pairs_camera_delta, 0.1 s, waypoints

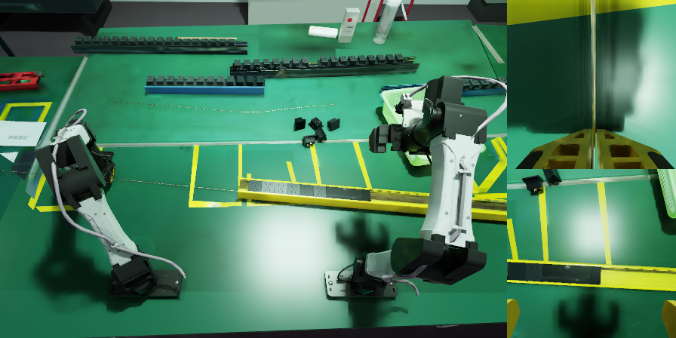R 365 -62 752, 2 8 100, 100 4 -2, 94. L -508 30 1036, -1 54 84, 8 -84 54, 2. Camera 907, 1 -55 -84

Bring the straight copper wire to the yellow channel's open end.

R: position x=+0 y=+0 z=+0 | L: position x=+32 y=+3 z=-2 rotation rx=-0.6 ry=-2.2 rz=+0.4 grip=-2
